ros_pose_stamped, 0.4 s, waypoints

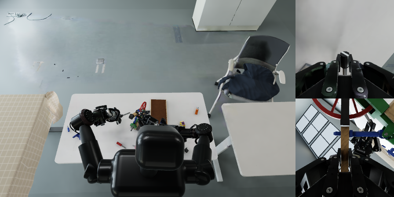R 421 78 196, 58 80 -18, -66 32 -68, 17. L 465 220 72, 40 -21 -89, 88 37 31, 19. Camera -134 13 1267, 54 -1 -84, 1 -100 2
right_pose: {position: {x: 0.4211, y: 0.0782, z: 0.1956}, orientation: {x: -0.578, y: 0.505, z: 0.060, w: 0.638}}
right_gripper: {position: 0.0169}
left_pose: {position: {x: 0.4646, y: 0.2202, z: 0.0721}, orientation: {x: 0.559, y: 0.796, z: 0.031, w: 0.232}}
left_gripper: {position: 0.0189}

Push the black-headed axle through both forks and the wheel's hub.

right_pose: {position: {x: 0.4210, y: 0.0783, z: 0.1957}, orientation: {x: -0.578, y: 0.506, z: 0.060, w: 0.638}}
right_gripper: {position: 0.0000}
left_pose: {position: {x: 0.5221, y: 0.1906, z: 0.0843}, orientation: {x: 0.714, y: 0.615, z: 0.076, w: 0.327}}
left_gripper: {position: 0.0000}
